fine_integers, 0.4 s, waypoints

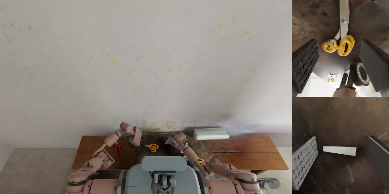R 465 -210 19, 29 -21 -94, -55 -83 1, 60. L 467 109 90, -8 -49 -87, 99 -15 0, 51. Camera -114 49 1408, 66 2 -75, 0 -100 -3
46456,-21047,1862,28553,-8602,5156,6032,46666,10865,9022,20857,17930,-5576,5077

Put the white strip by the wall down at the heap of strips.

46445,-21071,1565,28548,-8609,5138,5160,46686,10859,9019,20857,17928,-5575,5148
